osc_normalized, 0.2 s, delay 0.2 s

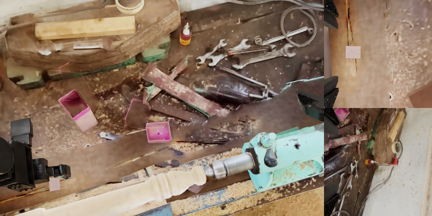R 374 -435 373, 75 33 -57, 40 -92 -2, 82. L 381 245 76, 0 -1 -100, -8 -100 1, 82. Camera 144 -26 1121, 32 -9 -94, -28 -96 0

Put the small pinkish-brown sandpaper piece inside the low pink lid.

[0.000, 0.000, 0.000, 0.000, 0.000, 0.000, -1.00, 0.003, 0.002, -0.001, 0.000, 0.000, 0.000, -1.00]
